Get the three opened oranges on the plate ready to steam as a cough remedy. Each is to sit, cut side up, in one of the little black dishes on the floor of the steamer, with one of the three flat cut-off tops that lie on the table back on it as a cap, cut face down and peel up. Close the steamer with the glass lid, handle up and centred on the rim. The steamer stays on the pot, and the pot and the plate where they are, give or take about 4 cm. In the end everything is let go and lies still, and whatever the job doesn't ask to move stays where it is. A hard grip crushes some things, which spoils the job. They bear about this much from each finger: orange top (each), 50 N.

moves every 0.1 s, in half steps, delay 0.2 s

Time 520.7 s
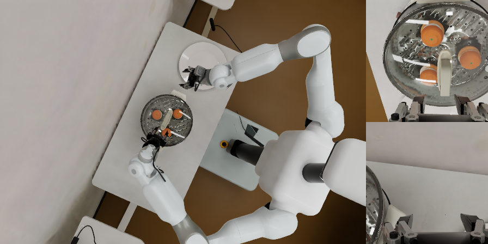C588 R498797320445582514526501597073e614688330 L478774252522587544410500543045e513710144

done
